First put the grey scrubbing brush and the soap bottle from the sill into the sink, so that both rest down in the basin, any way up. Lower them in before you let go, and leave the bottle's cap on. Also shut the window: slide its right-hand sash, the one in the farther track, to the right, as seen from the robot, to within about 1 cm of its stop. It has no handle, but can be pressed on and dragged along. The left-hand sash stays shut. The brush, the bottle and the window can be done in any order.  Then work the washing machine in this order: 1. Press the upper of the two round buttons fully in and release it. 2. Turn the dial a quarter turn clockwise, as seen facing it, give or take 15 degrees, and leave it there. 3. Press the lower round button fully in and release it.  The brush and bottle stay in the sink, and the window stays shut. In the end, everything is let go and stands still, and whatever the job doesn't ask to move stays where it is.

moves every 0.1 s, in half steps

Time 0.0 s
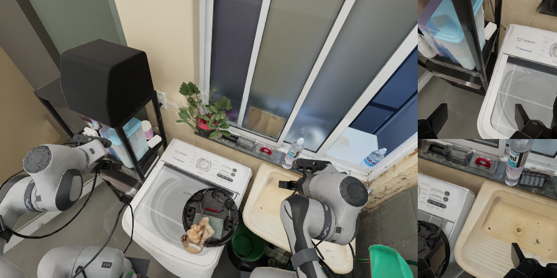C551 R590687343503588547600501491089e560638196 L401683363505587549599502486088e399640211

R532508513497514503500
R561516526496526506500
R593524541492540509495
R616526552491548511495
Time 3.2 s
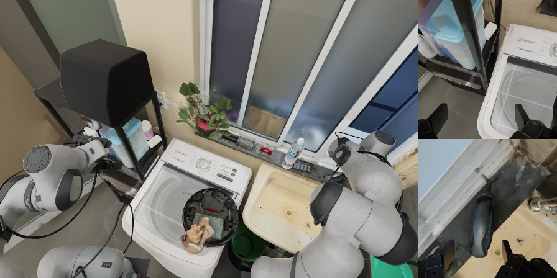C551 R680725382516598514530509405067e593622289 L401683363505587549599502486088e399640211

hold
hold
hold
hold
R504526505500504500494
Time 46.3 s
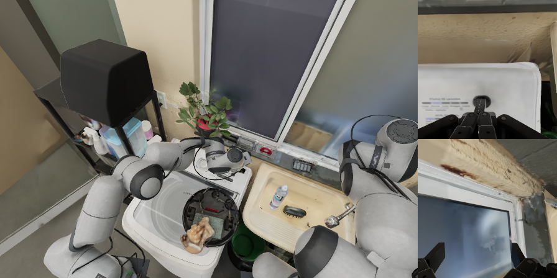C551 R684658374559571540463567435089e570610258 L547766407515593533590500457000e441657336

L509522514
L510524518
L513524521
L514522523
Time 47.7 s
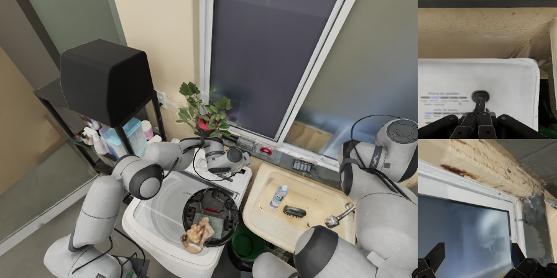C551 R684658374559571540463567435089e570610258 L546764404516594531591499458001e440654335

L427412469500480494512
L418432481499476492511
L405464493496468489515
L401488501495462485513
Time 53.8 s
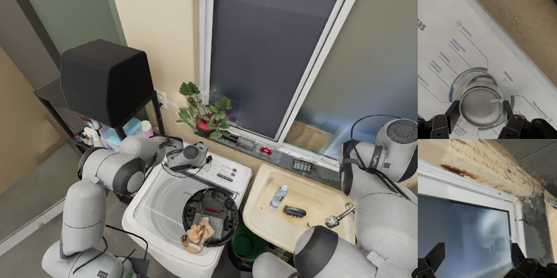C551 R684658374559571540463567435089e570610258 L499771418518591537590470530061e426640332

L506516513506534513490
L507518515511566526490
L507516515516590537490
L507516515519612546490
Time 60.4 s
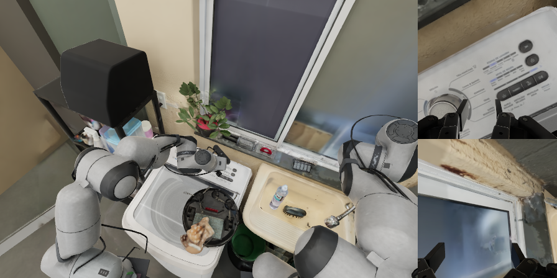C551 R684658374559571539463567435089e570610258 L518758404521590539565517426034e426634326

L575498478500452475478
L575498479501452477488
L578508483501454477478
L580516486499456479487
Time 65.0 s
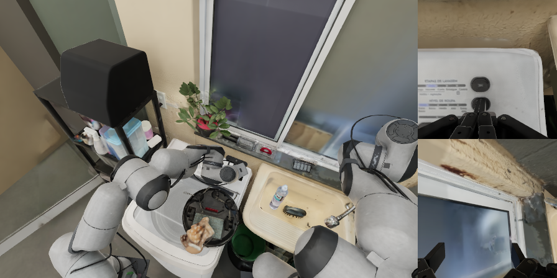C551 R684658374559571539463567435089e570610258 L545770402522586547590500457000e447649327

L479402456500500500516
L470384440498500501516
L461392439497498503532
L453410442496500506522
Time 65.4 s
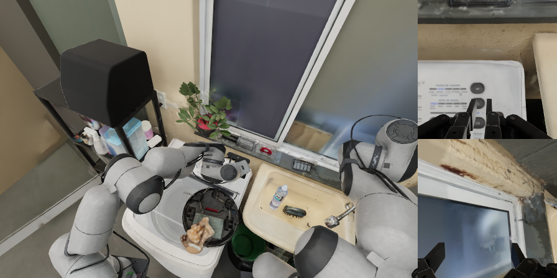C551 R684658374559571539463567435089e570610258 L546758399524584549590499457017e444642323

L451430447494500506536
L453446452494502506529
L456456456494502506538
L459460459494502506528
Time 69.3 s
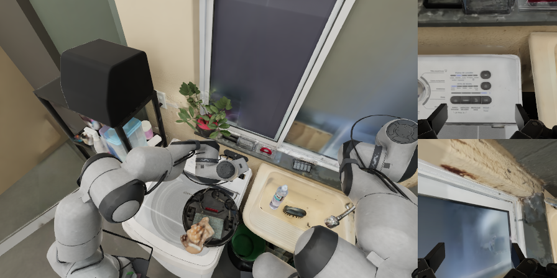C551 R684658374559571539463567435089e570610258 L539741390522586546590500457089e435628313

hold
hold
hold
hold
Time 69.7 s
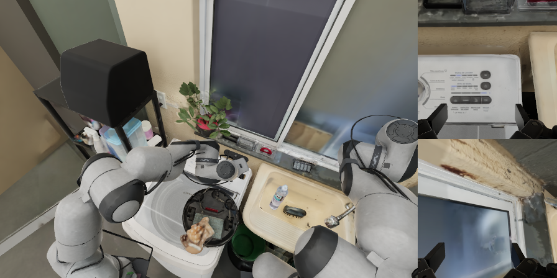C551 R684658374559571539463567435089e570610258 L539741389522586546590500457089e435628313

hold
hold
hold
hold
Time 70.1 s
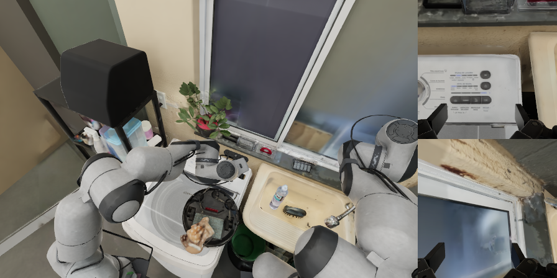C551 R684658374559571539463567435089e570610258 L539741389522586546590500457089e435628313

done
